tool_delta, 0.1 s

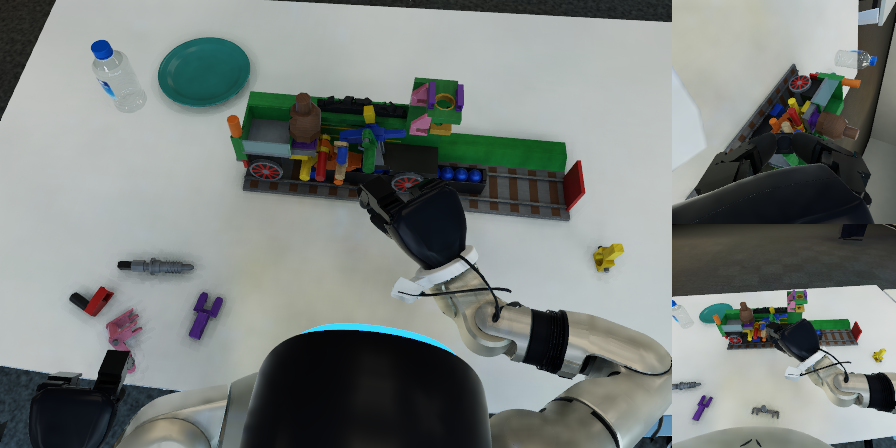R 49 543 292, -52 61 59, -50 -78 37, 13, tips -14 70 130, -14 91 128, -51 38 63. L -279 647 99, 1 79 61, 34 -58 74, 31, tips 5 60 127, 6 99 133, 43 37 57. Camera 699, 0 90 44, 100 0 0

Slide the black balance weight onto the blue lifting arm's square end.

R464502499480485500487i500500500 L500500500500500500507t500501500i500499500m500500500
